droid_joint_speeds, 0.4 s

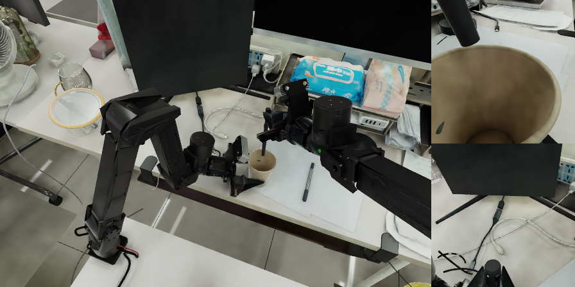R joints 39 88 61 7 -12 2, 353 29 230, 57 74 -37, 76 -64 -13, 10. L joints -27 117 32 69 41 12, 318 22 43, 36 -91 -21, -93 -37 1, 64. Camera -137 -28 726, 58 23 -78, 36 -93 0

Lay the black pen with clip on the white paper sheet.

[-0.24, 0.15, 0.55, -0.95, 0.03, 0.09, 1.00, 0.00, 0.00, 0.00, 0.00, 0.00, 0.00, 0.29]
